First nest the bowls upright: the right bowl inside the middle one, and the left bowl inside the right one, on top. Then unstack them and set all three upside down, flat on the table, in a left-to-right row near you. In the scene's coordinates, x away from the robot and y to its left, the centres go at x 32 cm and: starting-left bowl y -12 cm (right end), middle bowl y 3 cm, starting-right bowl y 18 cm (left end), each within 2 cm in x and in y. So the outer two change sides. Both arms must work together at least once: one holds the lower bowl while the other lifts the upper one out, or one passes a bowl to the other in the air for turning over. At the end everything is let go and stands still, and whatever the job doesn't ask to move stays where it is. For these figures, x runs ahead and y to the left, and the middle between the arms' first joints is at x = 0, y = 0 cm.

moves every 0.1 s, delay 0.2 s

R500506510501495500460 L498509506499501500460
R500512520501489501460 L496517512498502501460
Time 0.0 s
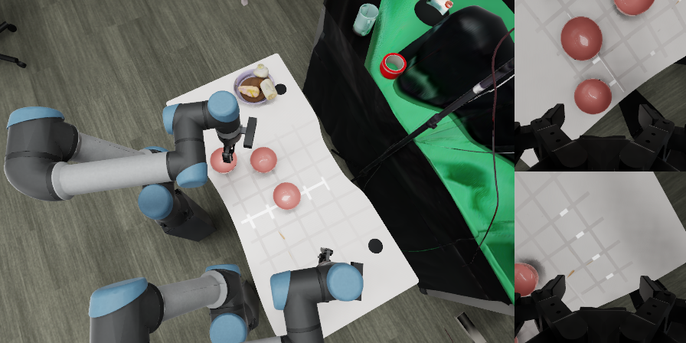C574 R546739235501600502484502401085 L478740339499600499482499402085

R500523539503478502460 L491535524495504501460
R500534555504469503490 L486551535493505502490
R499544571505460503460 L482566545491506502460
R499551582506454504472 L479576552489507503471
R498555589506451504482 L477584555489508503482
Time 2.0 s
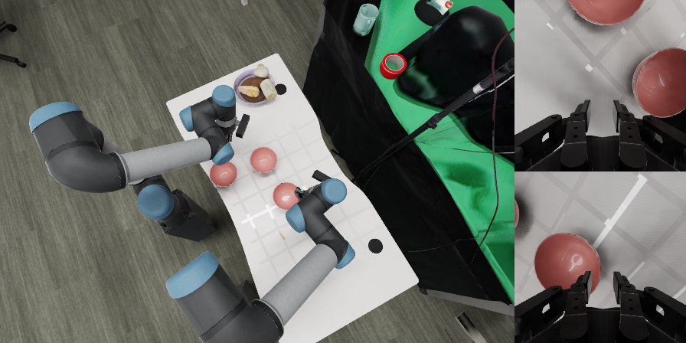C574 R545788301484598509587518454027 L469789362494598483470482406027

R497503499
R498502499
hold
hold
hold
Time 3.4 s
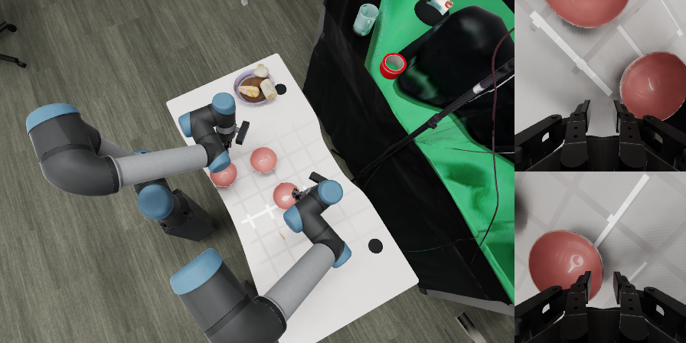C574 R542795301483598508587519455027 L468791353494598482470481406027

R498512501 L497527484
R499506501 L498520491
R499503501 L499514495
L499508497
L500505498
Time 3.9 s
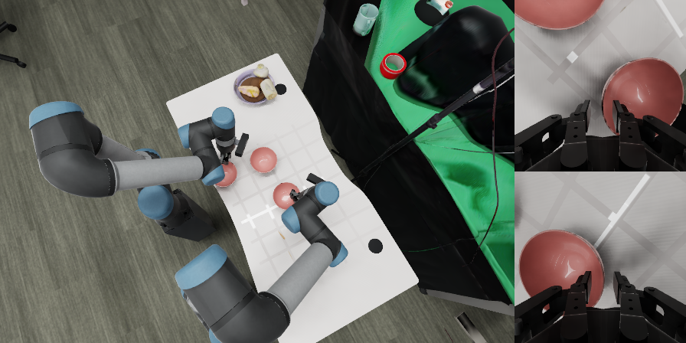C574 R541799301483598508587519455027 L467798347494598482470482406027

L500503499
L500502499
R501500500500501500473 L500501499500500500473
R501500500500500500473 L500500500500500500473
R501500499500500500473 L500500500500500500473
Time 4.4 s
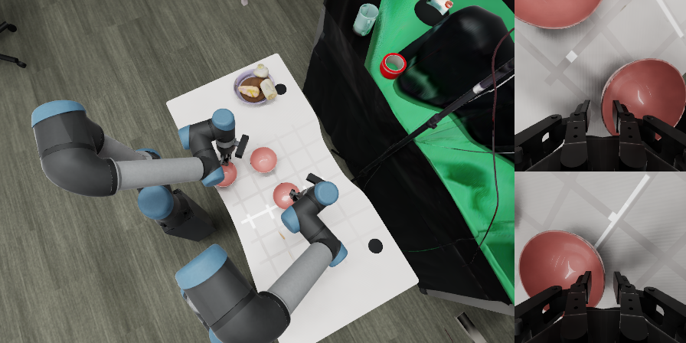C574 R541799301483598508587519455027 L467799346494598483470482406027

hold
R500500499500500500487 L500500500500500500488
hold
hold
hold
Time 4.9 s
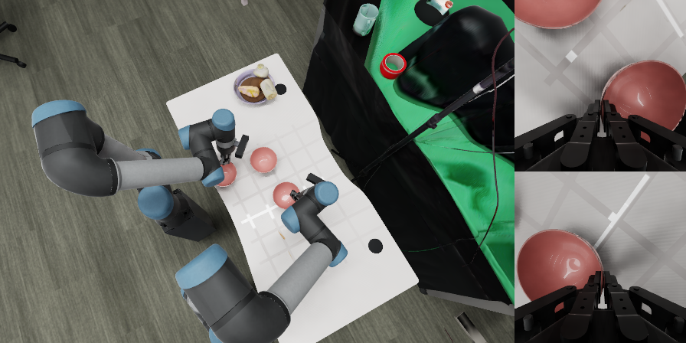C574 R541799301483598508587519454004 L467799346494598482470482406004

R499489503
R497479507
R491459517
R486442526
R475438544
R466439559501499499496
R458454574
R452468584501497499496
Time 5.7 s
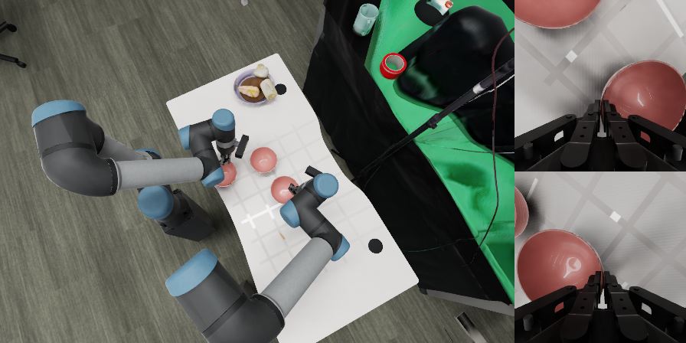C574 R537787308483598508587519454004 L467799346494598482470482406004

R451484585
R451495583
R459503568
R467508554
R478508536
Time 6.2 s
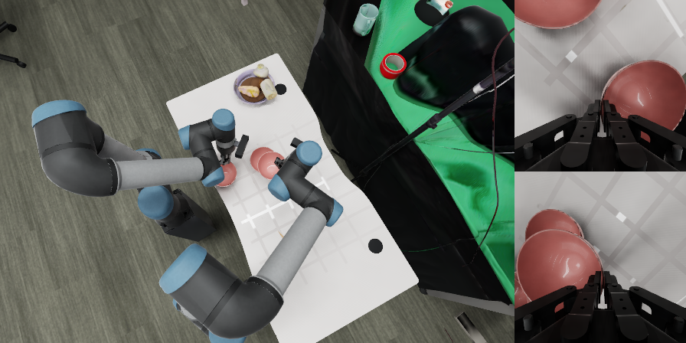C574 R524780332484598508588518457004 L467799346494598482470482406004

R487506522
R493503513
R497501507
R499500504
hold
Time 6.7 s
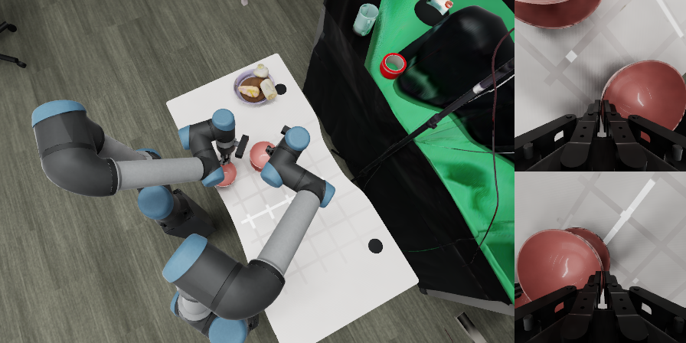C574 R518782341484598508588518457004 L467799346494598482470482406004

hold
hold
R501499498
hold
hold
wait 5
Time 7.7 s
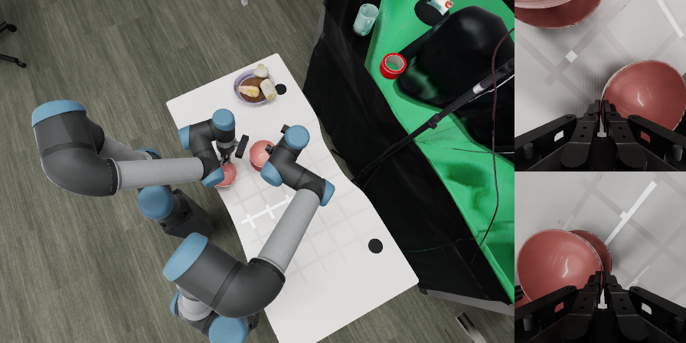C574 R518782341484598508588518457004 L467799346494598482470482406004

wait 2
R498510500498500497496
R497521499497500495496
R497530499496500493496
R496538499496500493496
R497537500497500495496
R498534500498500497496
R499525500
R499517500
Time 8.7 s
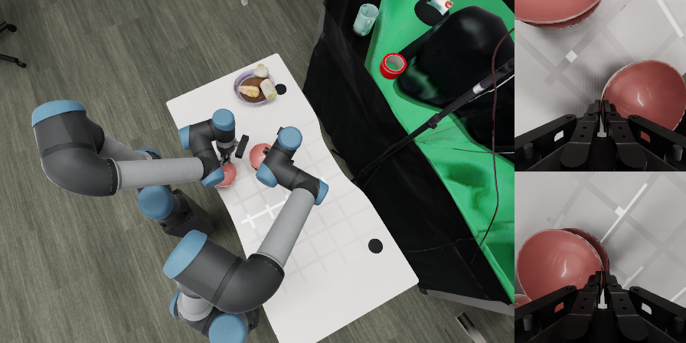C574 R517790341490599505589511456004 L467799346494598482470482406004

R499511500
R499508500
R499505500500500500523
R499503500500500500523
R500501500500500500523
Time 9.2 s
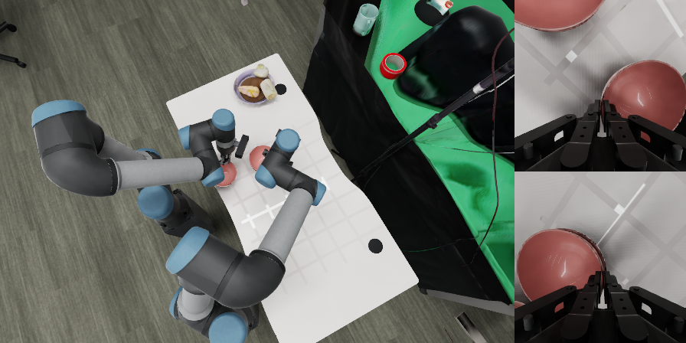C574 R517794341491599505589511456004 L467799346494598482470482406004

R500500500500500500523
R501487500500500500511
R502474499
R501466492508493498473 L502489501
R500459485517487496473 L505478502
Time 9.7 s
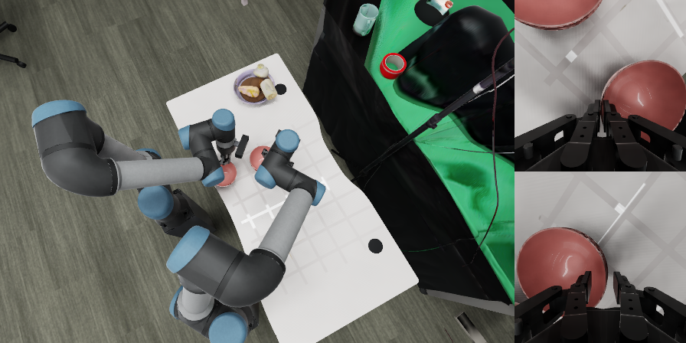C574 R517794340490599504589511456027 L467799346494598482470482406004

R496467475528479493473 L513456504
R492478468537473490490 L520437507
R489488463543468489487 L539430513
R487494460546466487500 L555428518
R486496460545466487500 L574444524
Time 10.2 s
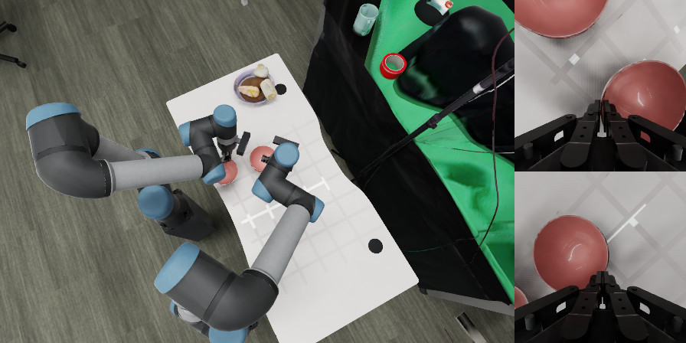C574 R516786334492596526596514476001 L471789347494598482470481406004

R486497461544467487500 L588461529
R488496467537473489499 L592479530500499500496
R490496473530478491499 L592493530
R493495482520486494499 L576503525
R496495489513492496499 L561509520
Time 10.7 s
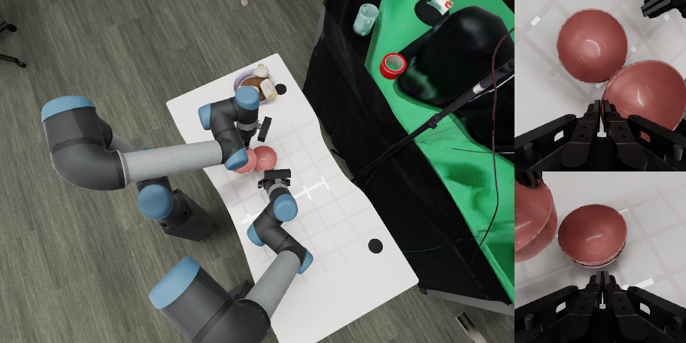C574 R512787323487578562599506514001 L494775355494598483471482406004

R499496494507496497499 L541509513
R500497497504498498499 L526507508
R501497499 L515504504
R501498500 L508502502
R501498500 L504501501
